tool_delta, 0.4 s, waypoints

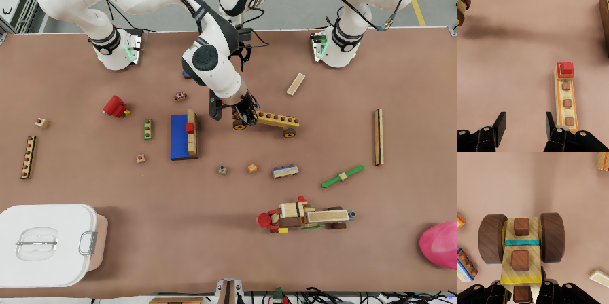R 77 779 433, 41 91 4, -3 -3 100, 32. L 14 820 680, 7 87 -49, -99 2 -11, 53. Camera 933, -2 94 35, 100 2 0

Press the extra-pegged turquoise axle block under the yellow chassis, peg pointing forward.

R537500553497473497468 L506511499499502500499
